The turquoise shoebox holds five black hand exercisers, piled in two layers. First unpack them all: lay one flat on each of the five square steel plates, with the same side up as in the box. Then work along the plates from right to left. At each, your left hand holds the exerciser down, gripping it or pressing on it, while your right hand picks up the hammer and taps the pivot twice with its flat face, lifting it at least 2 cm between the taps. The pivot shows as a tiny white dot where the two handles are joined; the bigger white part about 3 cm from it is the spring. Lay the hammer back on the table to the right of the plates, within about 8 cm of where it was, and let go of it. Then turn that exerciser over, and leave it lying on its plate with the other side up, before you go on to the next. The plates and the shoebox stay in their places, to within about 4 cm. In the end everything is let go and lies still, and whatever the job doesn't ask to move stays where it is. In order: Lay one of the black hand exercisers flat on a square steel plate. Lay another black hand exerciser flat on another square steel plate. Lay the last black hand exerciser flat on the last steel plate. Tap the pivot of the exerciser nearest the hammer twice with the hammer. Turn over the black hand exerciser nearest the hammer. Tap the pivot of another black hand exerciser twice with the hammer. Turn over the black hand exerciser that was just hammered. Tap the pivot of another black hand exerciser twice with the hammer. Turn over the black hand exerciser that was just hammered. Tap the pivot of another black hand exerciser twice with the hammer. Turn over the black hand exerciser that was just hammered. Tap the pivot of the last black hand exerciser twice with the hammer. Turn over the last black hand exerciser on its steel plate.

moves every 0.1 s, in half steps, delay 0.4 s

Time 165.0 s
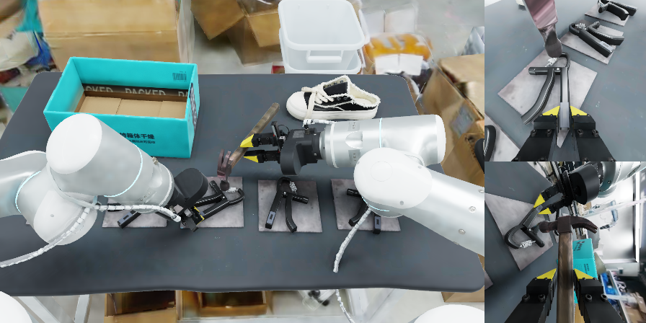C551 R504686413409536523469408523028e638633295 L479710378536590525555501417016e357595301

R495502495
R495502495
R497500497
hold
hold
hold
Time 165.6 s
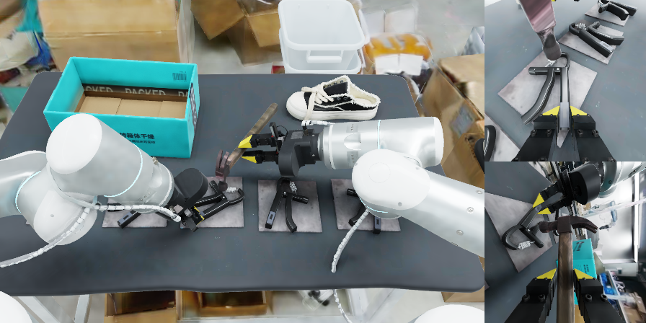C551 R504686413409535523470407523028e638634295 L479710378536590525555501417016e357595301

R500512498495500503490
R501524496490500506490
R506530499488500508490
R510532502486502507490
R511520507491502504490
R509518506510502492490
R505522505524502485490
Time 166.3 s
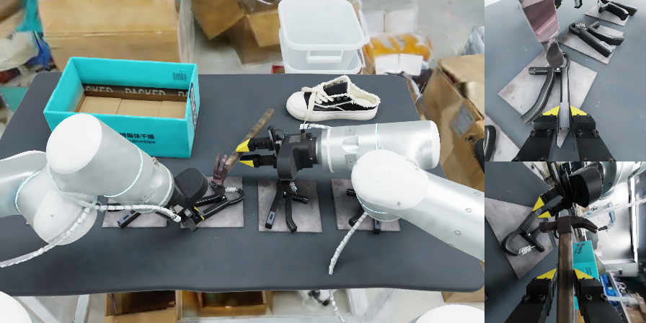C551 R502689411408533520472408526028e637636295 L479710378536590525555501417016e357595301

R494520492519498488490
R487518485505496495490
R494512490
R499470496486500509490
R499432496472500516490
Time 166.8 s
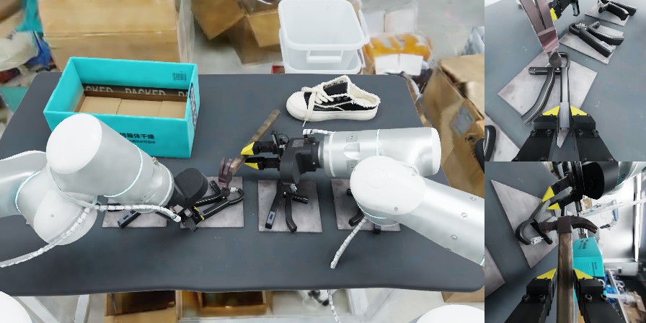C551 R505694413410536524469407521027e637637294 L479710378536590525555501417016e357595301

R508434512483502511490
R512464519
R506494508
hold
hold
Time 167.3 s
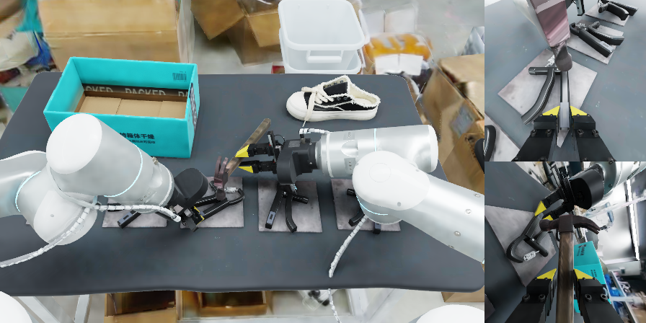C551 R502689410407533518474409531027e637637294 L479710378536590525555501417016e357595301

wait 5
R500512502
R500524502
R500532502
R498536500
R498528500
R498530500514500493490
R500532500528500484490
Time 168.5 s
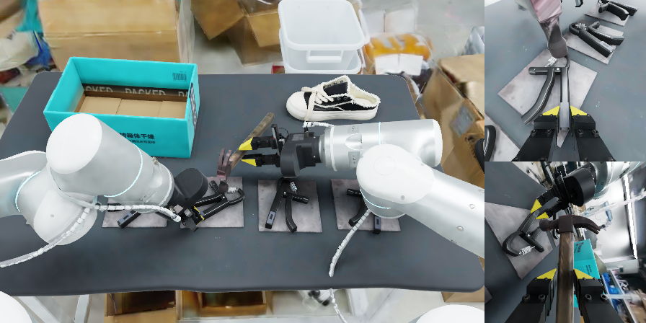C551 R504689412407533519474409531027e637637294 L479710378536590525555501417016e357595301

R492526490517498489490
R486520480
R492470490490498506490
R494428490479498512490
R523394507484508509490
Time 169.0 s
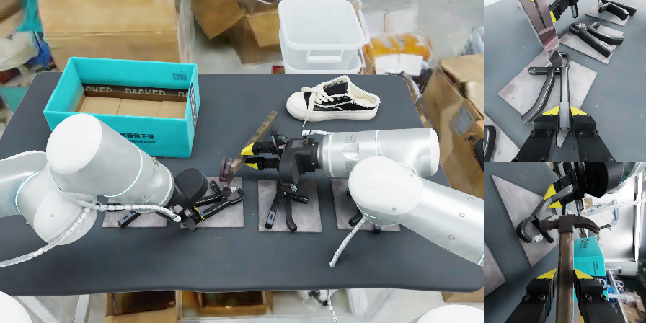C551 R505695414410536524469407521027e637638295 L479710378536590525555501417016e357595301

R547384519489516504490
R559392511487518501490
R560398506487518503490
R566398509487520503490
R568398509485522503490
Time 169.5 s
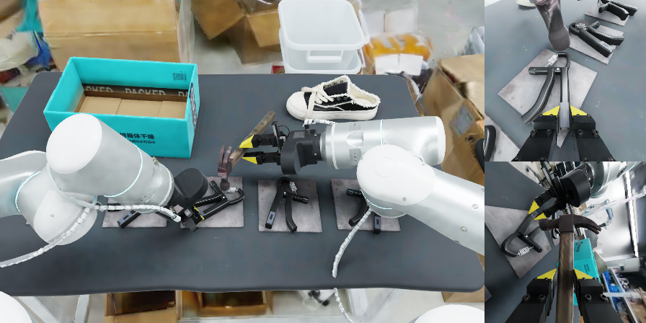C551 R506683412409534522474409534027e639632293 L479710378536590525555501417016e357595301

R568396509485522501490
R566398509485522501490
R540436505458528515490
R516472502432534529490
R500498498421534533490
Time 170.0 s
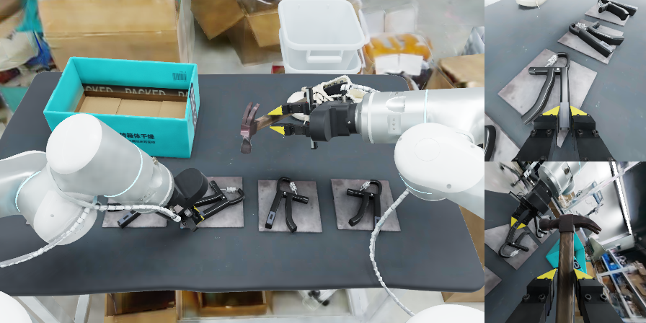C551 R520662414412536531483415551027e645616285 L479710378536590525555501417016e357595301

R500498502421534533490
R503496507423534534490
R505496507423536534490
R506496508421536533490
R505498507421536533490
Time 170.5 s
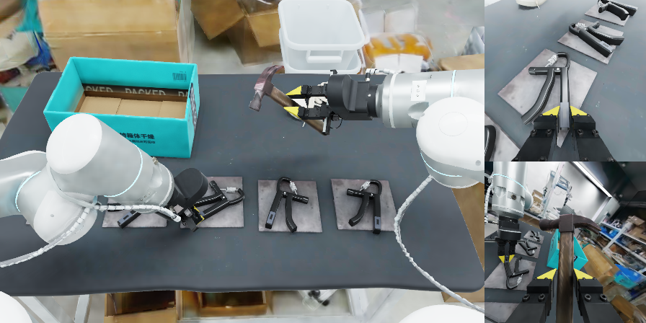C551 R527650414415537536519458589027e646596282 L479710378536590525555501417016e357595301

R505498507421536533490
R505498507421534533490
R505496507457520519490
R508496510493506503490
R505498505
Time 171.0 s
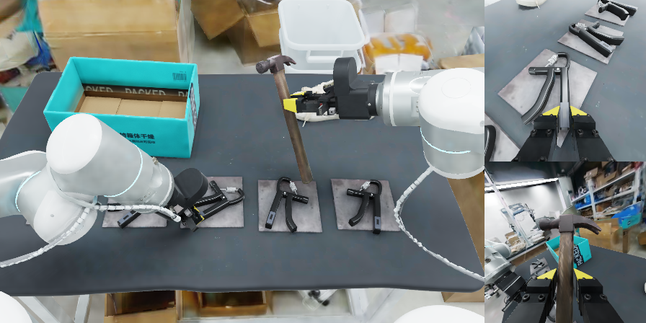C551 R527650414414537536550539578027e643582287 L479710378536590525555501417016e357595301

hold
hold
hold
hold
R507504504498500498490e500498500
